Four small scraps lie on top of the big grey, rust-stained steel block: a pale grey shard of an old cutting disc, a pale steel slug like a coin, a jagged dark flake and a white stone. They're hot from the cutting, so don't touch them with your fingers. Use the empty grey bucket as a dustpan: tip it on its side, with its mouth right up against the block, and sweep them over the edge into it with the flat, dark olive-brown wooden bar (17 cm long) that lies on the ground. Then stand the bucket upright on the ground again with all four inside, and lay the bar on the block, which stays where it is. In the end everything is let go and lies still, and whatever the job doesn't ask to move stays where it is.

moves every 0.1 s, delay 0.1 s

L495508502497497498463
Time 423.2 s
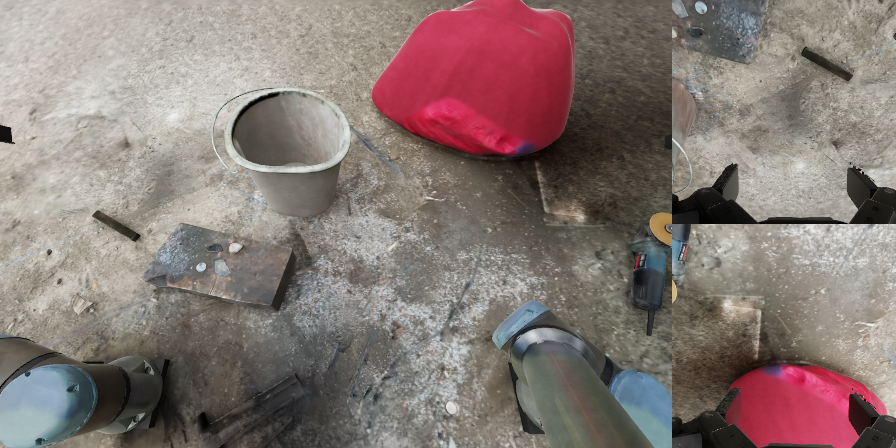C564 R632588329499589545400499501087 L363583330501587549400502500088

L491515504494494496463
L483529508488489493464
L479536511485487492481
L472547514481483490500
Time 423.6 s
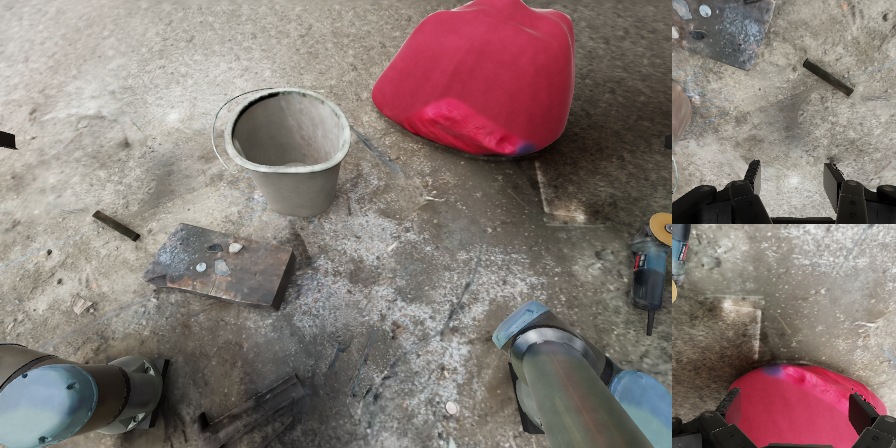C564 R632588329499589545400499501087 L358592333503593538401508488051

L469552515480481488500
L467555515478479487500
L467555515478479487500
L467555516477479487500
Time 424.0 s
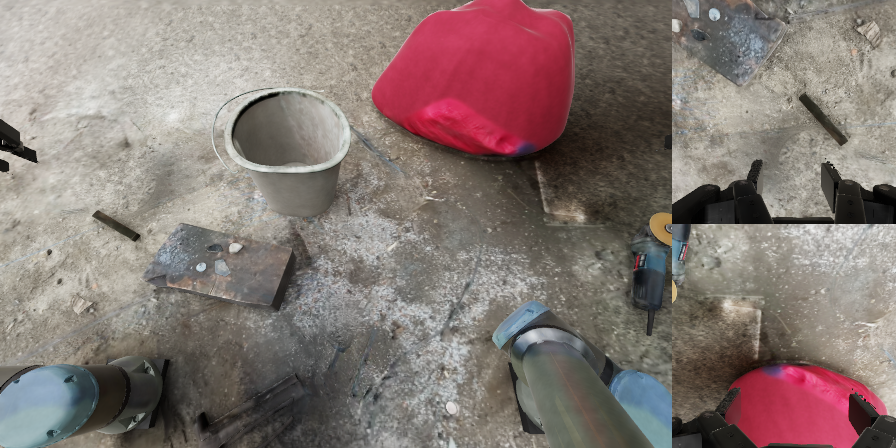C564 R632588329499589545400499501087 L346611338511599513409516460051

L467556516478479487500
L467555516478479487500
L468555516478480487500
L468555516477480487500
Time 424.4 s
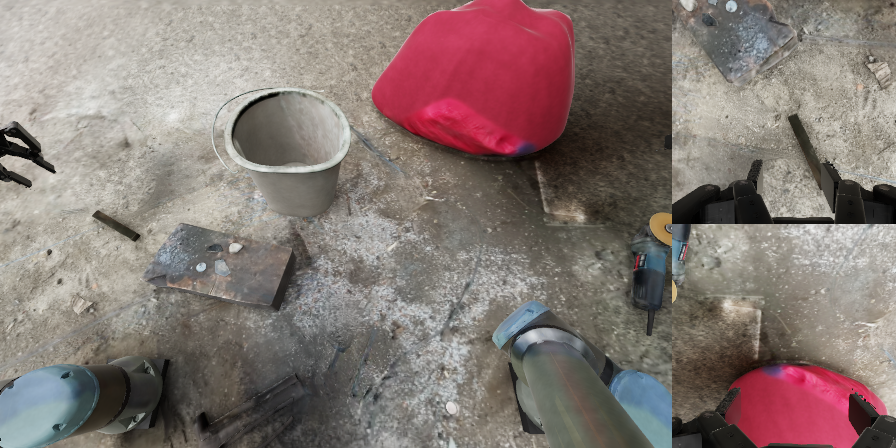C564 R632588329499589545400499501087 L334632344527596490426514434051

L468556516477480487500
L470558514480481489500
L472560513483484490500
L478559509488489493500
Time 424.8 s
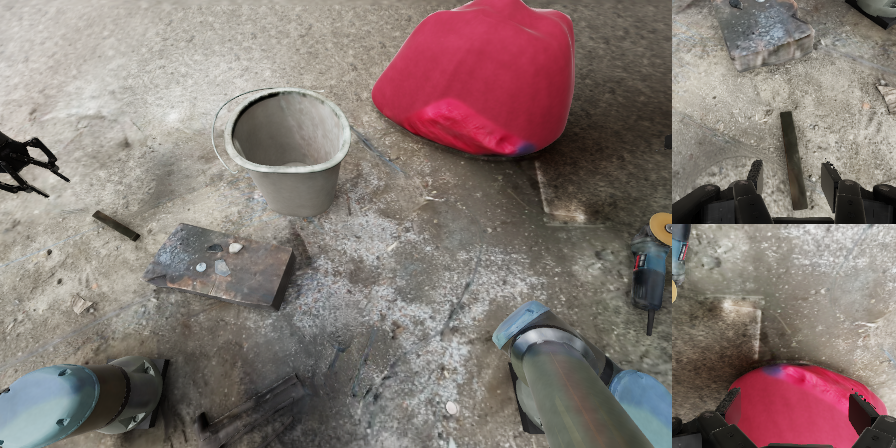C564 R632588329499589545400499501087 L323653349545586475446504416051

L482556507491492495500
L489547503496495498500
L491540502498497498500
L496522500
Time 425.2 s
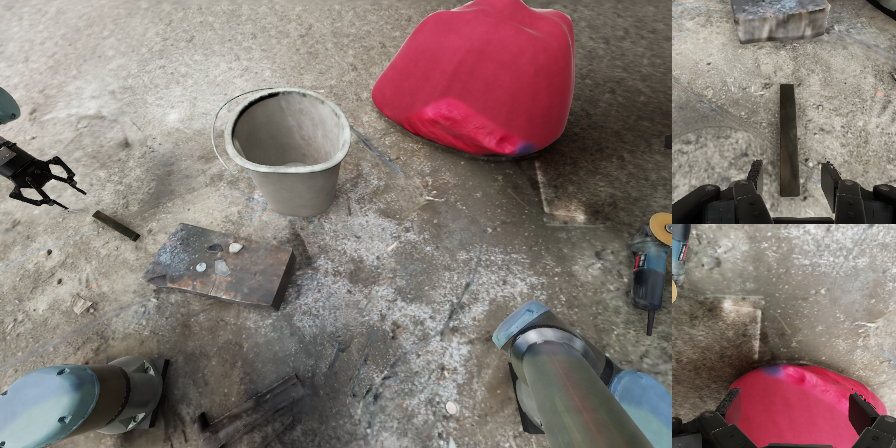C564 R632588329499589545400499501087 L318670351551582472452500412051

L498510500
hold
hold
L502507500
L503513499
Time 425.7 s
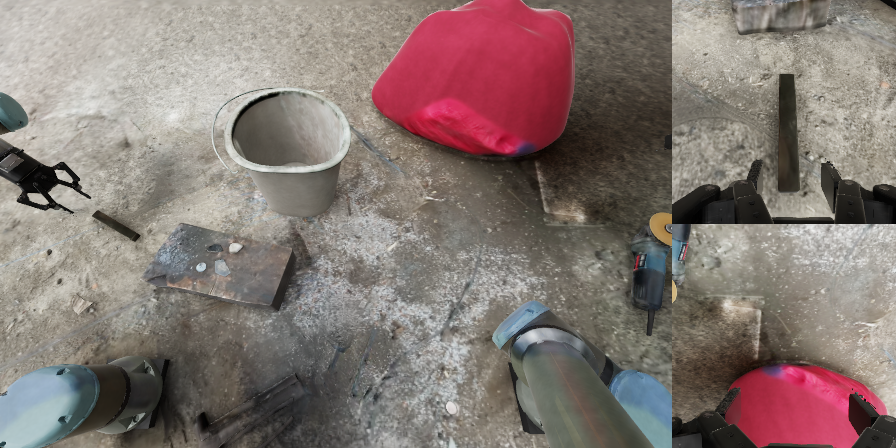C564 R632588329499589545400499501087 L318673351551581472452500412051

L506523497
L507528497
L507527497
L505522497
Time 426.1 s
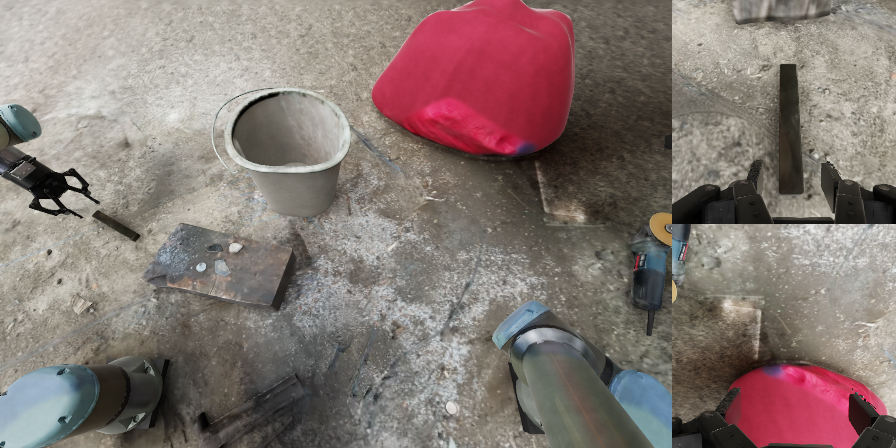C564 R632588329499589545400499501087 L320682350551581472452500412051

L504515497
L504513498
L502507499
L501504499
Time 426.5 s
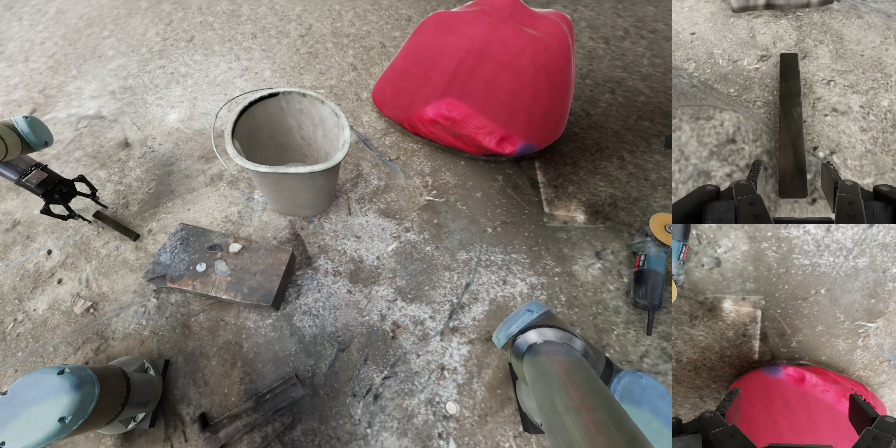C564 R632588329499589545400499501087 L321686349551581472452500412051

L500501499500500501460
L500501499500500501460
L500501499500500501460
L500500500500500500466
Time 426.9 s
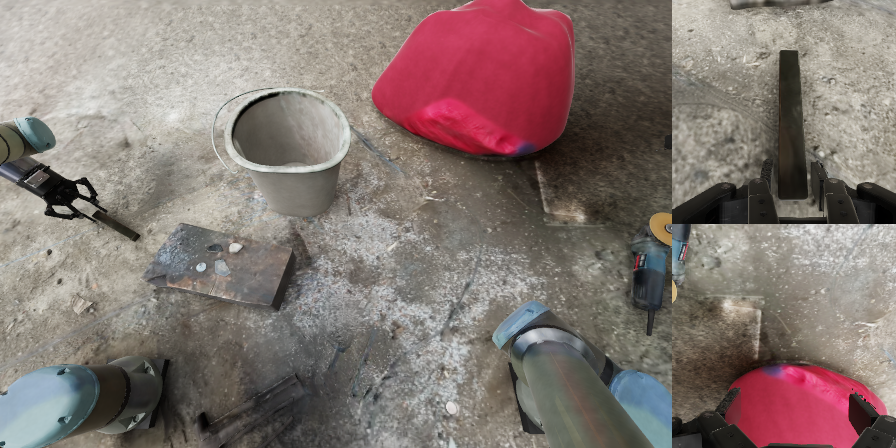C564 R632588329499589545400499501087 L321687349551581472452500412024

L500500500500500500476
L500500500500500500476
L500500500500500500476
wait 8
R491503498499503502463 L501491500
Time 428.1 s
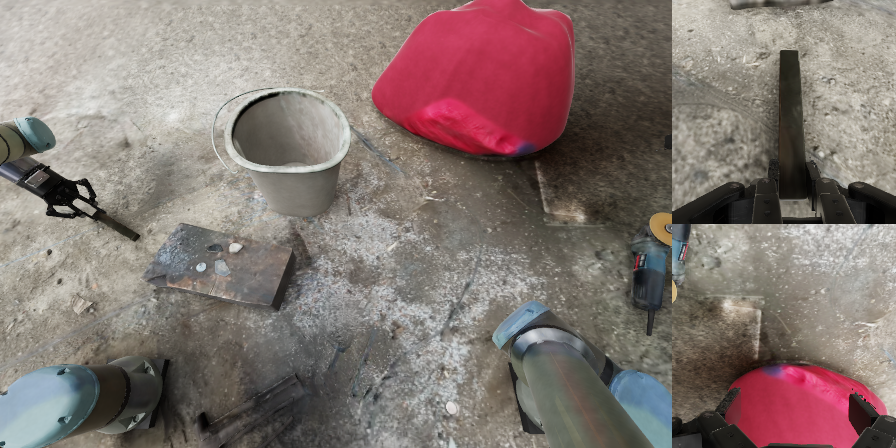C564 R632588329499589545400499501087 L321687349551581472452499412024

R481505495498506503463 L502482499
R464511490496511506464 L504465498
R453514487494514508479 L505456498
R437519483492520511493 L513445493
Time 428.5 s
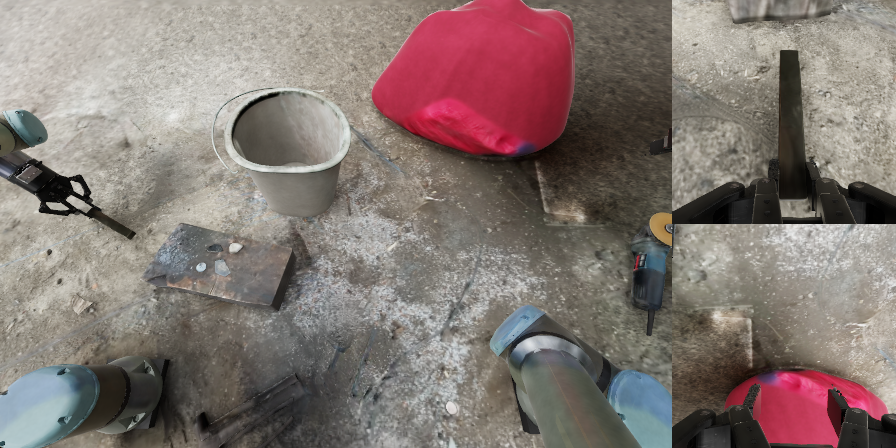C564 R621591326498591541401493513051 L322676348551581472452499412024

R427522480491523512500 L520442489
R419524478491525513500 L536451480
R417524478491525514500 L546465474499499500490
R416525478490526515500 L556483468
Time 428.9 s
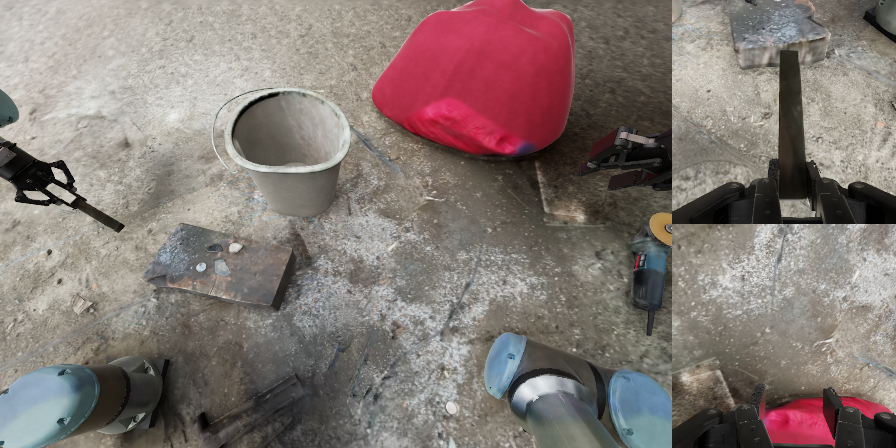C564 R593599318494595531412480543051 L333659342551581472453499412024

R416526478490526515500 L558492468498499500490
R416526478490526514500 L560500467
R416525478490526514500 L559500467498499499490
R416525478490526514500 L559501466
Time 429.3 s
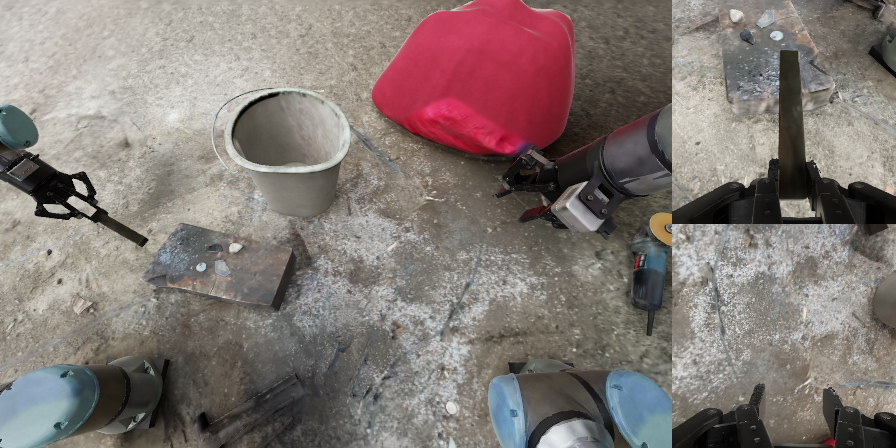C564 R562608310485596523436473572051 L355657330551581471453498412024

R416525478490526514500 L559500467
R416525478490526514500 L560501467499499500490
R415525478490526514500 L560500467
R415525477490526514500 L558502467498499500490
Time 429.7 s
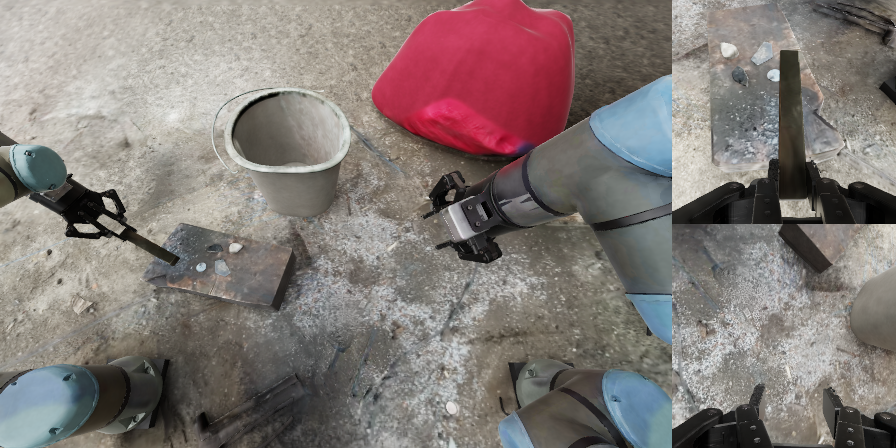C564 R531617302474595518469475592051 L377657318552580470455497411024

R415526477490526514500 L557503468
R416525477490526514500 L552507471
R416525478490526514500 L548510473499500500490
R417525478490526514500 L540513477
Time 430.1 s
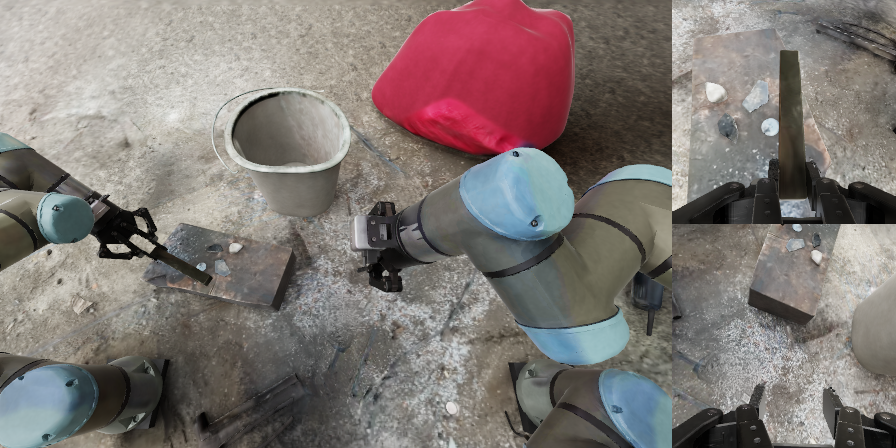C564 R500626294463591516505484599051 L396659307552580470455496411024

R417525479490525514500 L537515479
R420526482492522513500 L527513485
R423526485493519511500 L519510489
R430528489495514508500 L508504495
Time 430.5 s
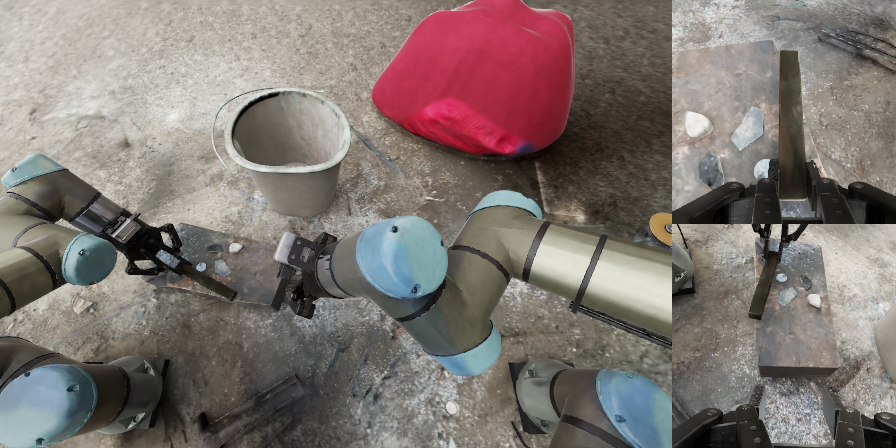C564 R470635287453586519534498594051 L407664301552579469455495411024

R434529491496511506500 L503502497
R442530495497506503500
R445530497498504502500
R459524500
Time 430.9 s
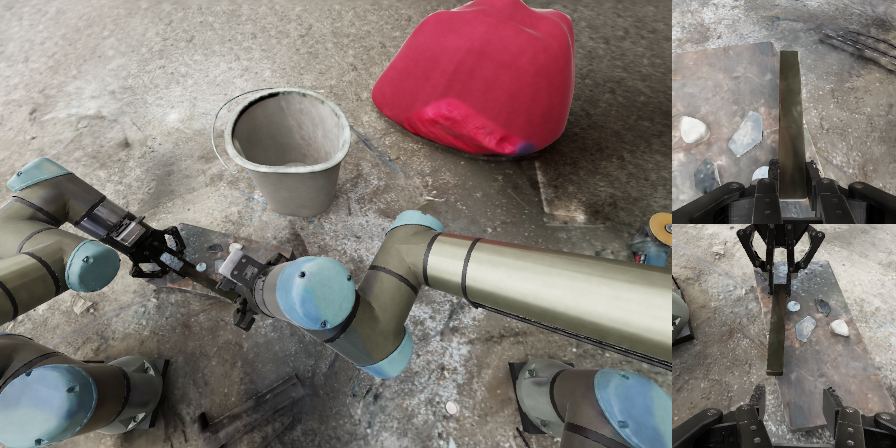C564 R448646285450585520544505590051 L408664300552579469455495411024

R468519500
R485509500
R493504499
hold
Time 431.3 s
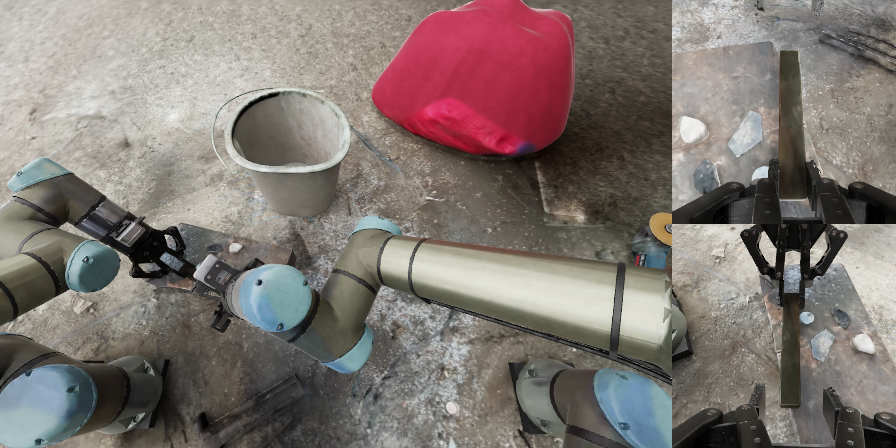C564 R440651285450584520544505590051 L408664300552579469455495411024

hold
R498506501
R496513501
R494523502499501499500
R492526502
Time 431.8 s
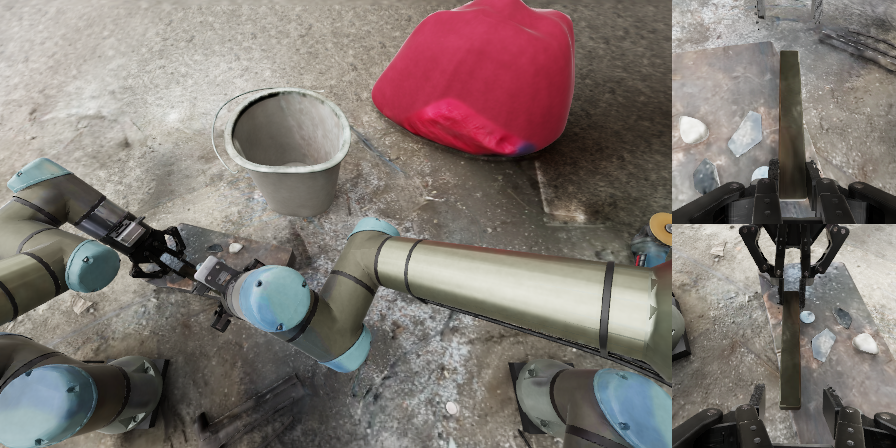C564 R439654285450584520545505589051 L408664300552579469455495411024

R492524502
R493520501
R495514501
R496512501
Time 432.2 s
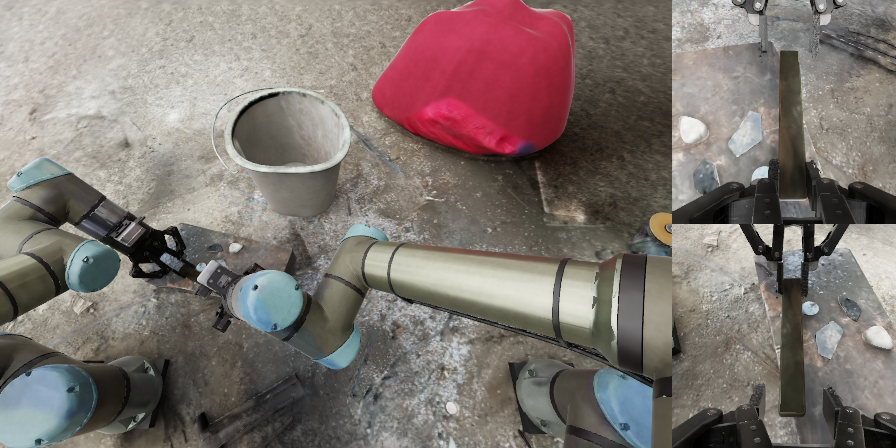C564 R436662286451585520545505589051 L408664300552579469455495411024

R498506501
R499503500
R500500500500500500460
R500500500500500500460
